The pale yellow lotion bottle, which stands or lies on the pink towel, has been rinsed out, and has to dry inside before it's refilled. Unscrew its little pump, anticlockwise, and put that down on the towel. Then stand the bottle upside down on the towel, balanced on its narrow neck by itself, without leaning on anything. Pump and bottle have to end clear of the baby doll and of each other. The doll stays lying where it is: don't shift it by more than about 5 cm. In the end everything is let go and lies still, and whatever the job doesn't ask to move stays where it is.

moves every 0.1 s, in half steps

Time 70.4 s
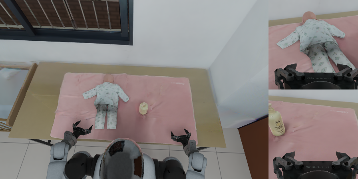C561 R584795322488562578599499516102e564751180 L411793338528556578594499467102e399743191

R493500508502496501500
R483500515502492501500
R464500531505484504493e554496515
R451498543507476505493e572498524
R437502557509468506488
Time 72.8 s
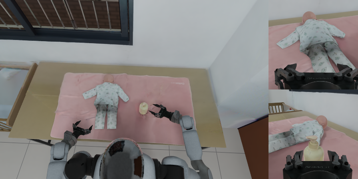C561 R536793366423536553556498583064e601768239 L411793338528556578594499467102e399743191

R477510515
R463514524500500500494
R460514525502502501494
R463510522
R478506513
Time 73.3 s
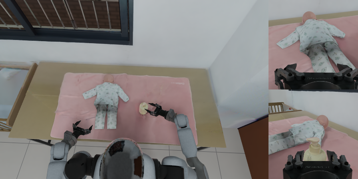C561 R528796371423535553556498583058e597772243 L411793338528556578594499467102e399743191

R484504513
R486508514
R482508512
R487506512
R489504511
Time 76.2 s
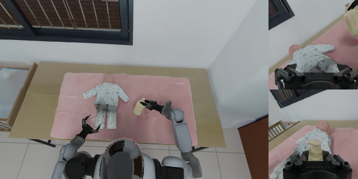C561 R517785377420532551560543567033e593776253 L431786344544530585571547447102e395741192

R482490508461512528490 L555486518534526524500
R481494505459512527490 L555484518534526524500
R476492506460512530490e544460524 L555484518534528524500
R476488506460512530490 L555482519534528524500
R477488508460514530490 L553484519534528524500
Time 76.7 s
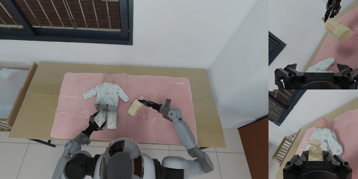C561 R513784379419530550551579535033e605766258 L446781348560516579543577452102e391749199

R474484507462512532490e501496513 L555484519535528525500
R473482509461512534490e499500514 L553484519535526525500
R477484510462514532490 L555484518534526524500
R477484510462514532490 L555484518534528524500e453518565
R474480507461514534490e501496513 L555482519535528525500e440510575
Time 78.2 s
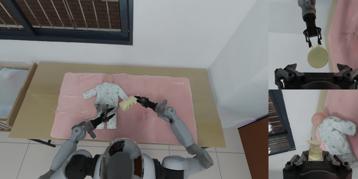C561 R504781382417523551511596475033e605765263 L468774355582507556498599489102e374755226

R497490501
R497494501
R498496499
hold
hold
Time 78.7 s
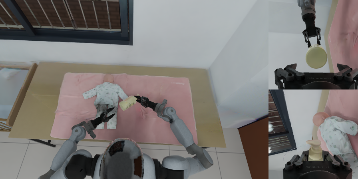C561 R504780382417523551511596475033e605765263 L468774355582507556498599489102e374756227

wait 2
L515502510
L529504520
L541506531e492520553
L544506535e494520558
L542506529
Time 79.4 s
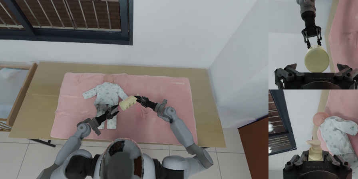C561 R504780382417522551511596475033e605765263 L476775361583507556499599489102e374760235

L522504515
L516504513
L519506516
L522504515
L516504513e502508522
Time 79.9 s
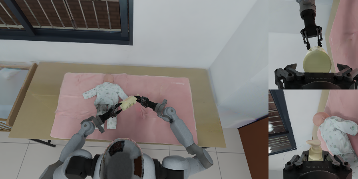C561 R504780382417522551511596475033e605765263 L482776365583507556499599489102e377765240

L513504511e499504519
L510502508
L505502504
L507502505
L508504507
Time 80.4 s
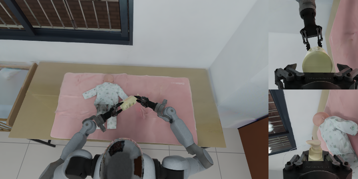C561 R504780382417522551511596475033e605765263 L484776366583507556499599489102e377766243

L510502508
L506504507
L503502503500502500460
L499502502500500500460
L499502502500500500460
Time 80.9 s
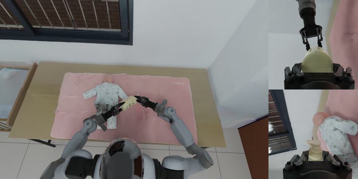C561 R504780382417522551511596475033e605765263 L485776368583507556499599490072e378767244

L500500500500500500460
L500500500500500500460
L500500500500500500460
L500502500500500500460
L500500500
L500500500
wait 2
L500500500482498486490
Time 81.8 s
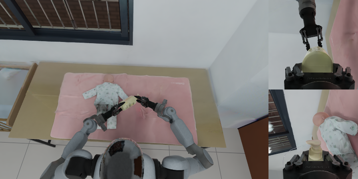C561 R504780382417523551511596475033e605765263 L485776368583507556501599487071e378767244

L500500500463496475490
L500500500438494456490
R499500502e514486508 L498502499419492442490
Re516482508 L498502499415492438490
R502502501 L500502500414492440490
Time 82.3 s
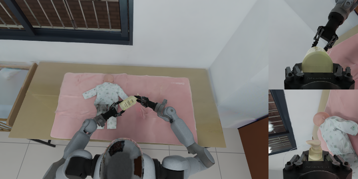C561 R504779382417522551511596475033e607763264 L485776368582505557543560433071e382770243

R504502501 L500504500414492440490
R507502505 L500502500414492440490
R509502506 L498502499414492440490
R509500506e517480511 L498502499415492438490e560534479
R507498505e519478512 L500502500433492452490e555530481
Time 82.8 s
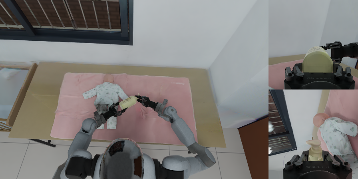C561 R505780383417522551511596475033e608762265 L485777368580505559558470424071e391775240

R503500503 L500502500449494465490
R504500506 L498502499474498483490
R510500508 L498500499493500495490
R510500508 Le479490505
R510500508e513482510 Le474488507
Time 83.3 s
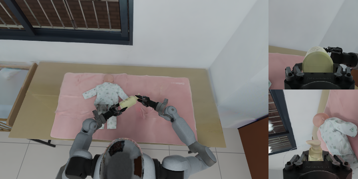C561 R505780384417522550511596475033e609760266 L485777368580506560554451432071e394777239

R512500509e515480510
R512502509
R506500507
R505500504
R503498503
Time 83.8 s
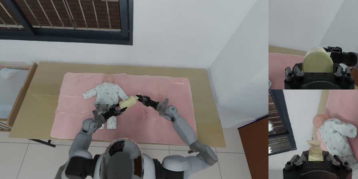C561 R507780384417523551511596475033e610759266 L484777368580506560555451432071e393776239

R503498503
R503500503
hold
hold
R497504497
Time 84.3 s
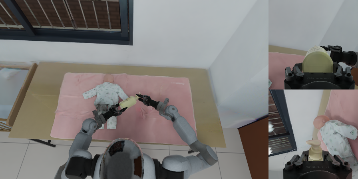C561 R507780385417522551511596476033e611758267 L485778368580506560555451432071e393776239

R497502497
hold
hold
hold
R504500501500500500508 L494500498502500501508
R507502503 L491500496
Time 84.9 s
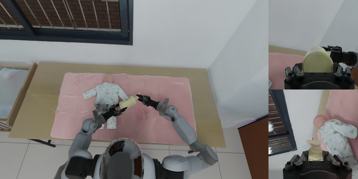C561 R507780385417522551511596475033e611758267 L484778368580506560555451432071e391775240

R514510503506500491500 L471502493499504508500
R520518504510502485500 L454502492499506514500e437462512
R525528497517502474500 L431498496500512522500e408440526
R523536490521502468500e524472488 L420502494499516530500
R520542482525502463500e526470484 L405506501499518534500
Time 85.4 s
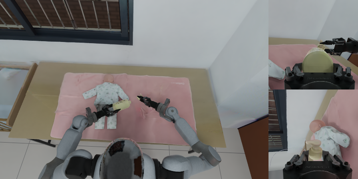C561 R511784384422530555529595490034e614755265 L469780365583523551556460427071e374762244

R518544477527500459500 L403508501499520536500e399394548
R517542474528500457500 L400512503498518538500e401376554
R517542474528502457500 L400514503497518540500
R515542472529502458500 L401522500495520539500
R515544472527500459500 L398520503495520539500e448374550
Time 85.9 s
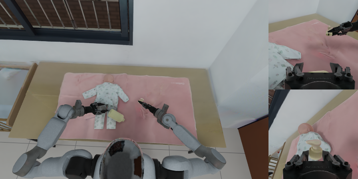C561 R514793378436540565563577514034e618751260 L446783365579552534551477417069e355735257

R517546472527500459500 L395518506496518537500e457368550
R518544475529502458500e499504474 L396520502495518539500
R515546472528502457500e498508473 L397522500495518539500
R514544471527502459500 L398516503498518538500
R515542474527500459500 L396518502497518540500
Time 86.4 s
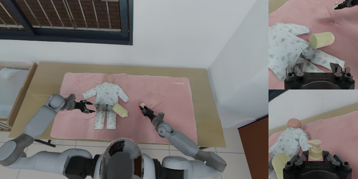C561 R518803373452542577586541531034e618751255 L421786365561577520541490409069e349707268

R515546472527500459500 L397516500495518539500e505404543
R515544474526502461500 L397516500495520539500
R513548473525502463500 L397520500495520539500
R513552479521502469500 L395518499495518539500
R513558484514502475500e479528481 L397516498496518537500e514456529
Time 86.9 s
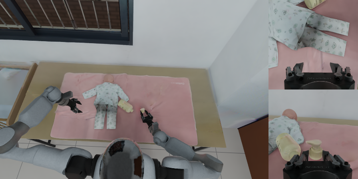C561 R520813367465536586593504536034e615755253 L396790365534594508525499403069e352686279

R511560489508502484500e477530482 L397516498496518537500e516462530
R511564494505502493500 L401514500496518537500
R513560501 L412518500495516535500
R509560499 L424526496495514528500
R509548499 L447536498496510520500e508496523
